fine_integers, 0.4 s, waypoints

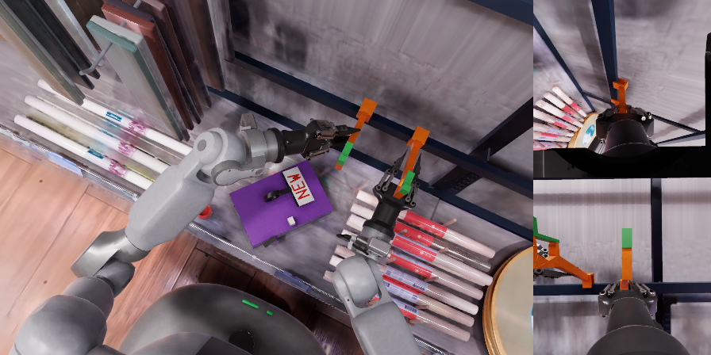R 623 -152 367, 99 0 10, 0 -100 0, 28. L 593 -17 406, 64 -71 -29, 40 -1 92, 20. Camera 181 -19 1291, 26 13 -96, 45 -89 0
62295,-15197,36702,-21002,-54,-23329,2823,59266,-1737,40581,16294,9224,3009,2016

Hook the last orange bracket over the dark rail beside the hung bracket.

60629,-15046,36000,-21072,-151,-23187,3282,59916,-1619,39895,16454,9768,2492,0
